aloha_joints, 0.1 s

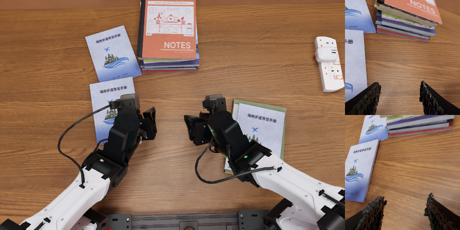R joints 38 78 28 10 2 30, 291 -37 103, 65 46 -60, 27 -89 -37, 43. L joints -30 68 23 12 -7 -31, 308 105 117, 78 -29 -55, -8 -92 37, 43. Camera 32 35 897, 32 -1 -95, -3 -100 0
[-0.516, 1.195, 0.400, 0.204, -0.128, -0.541, 0.48, 0.659, 1.355, 0.484, 0.175, 0.029, 0.528, 0.48]

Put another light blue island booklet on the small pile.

[-0.251, 1.157, 0.319, 0.210, 0.089, -0.402, 0.48, 0.778, 1.599, 0.663, 0.246, 0.149, 0.608, 0.48]
